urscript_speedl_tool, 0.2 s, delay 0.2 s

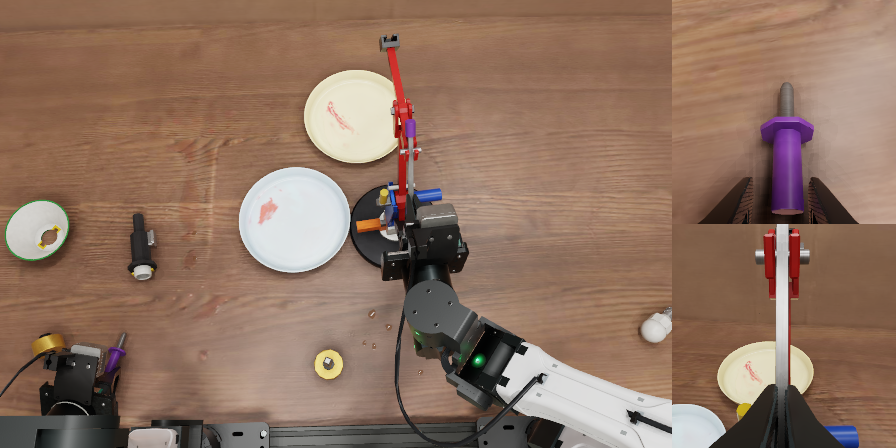R 88 698 264, -11 14 98, 99 0 11, 5. L -362 896 67, 9 75 65, 99 2 -17, 27. Camera 917, -1 95 32, 100 1 0

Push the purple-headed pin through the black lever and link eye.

speedl(in_tool([0.000, 0.000, 0.000, 0.00, 0.00, 0.00]), a=5) # right
rq_move(255) # right
speedl(in_tool([0.000, -0.001, 0.002, 0.01, 0.00, 0.02]), a=5) # left
rq_move(182) # left
